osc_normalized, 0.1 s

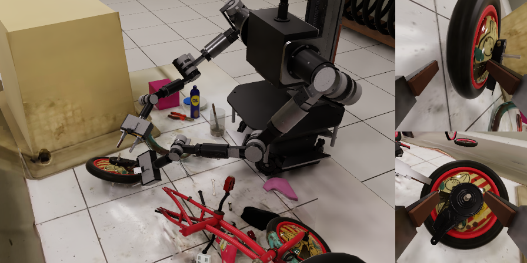R 743 -90 180, 66 55 -50, 67 -74 7, 67. L 745 66 120, 57 -50 -65, -6 -81 58, 73. Camera 952 1539 1373, -28 -78 -56, -94 34 0

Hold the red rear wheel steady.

[-0.014, 0.002, -0.009, 0.004, 0.016, -0.028, -0.81, 0.009, -0.010, -0.012, 0.000, 0.000, 0.000, -0.99]
